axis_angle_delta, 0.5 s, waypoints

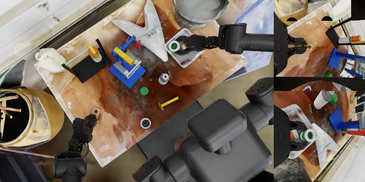R 428 -235 43, 44 40 -80, 81 -56 17, 47. L 365 371 48, 40 -41 -82, -71 -70 0, 6. Camera 226 175 1210, 10 -7 -99, -57 -82 0

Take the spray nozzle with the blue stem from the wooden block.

right position: -0.6 -0.2 -1.1; rotation: 0.61 -0.43 0.67 12.0; gripper: 0.1
left position: 0.0 0.0 0.0; rotation: -0.44 -0.76 -0.48 0.5; gripper: 0.0
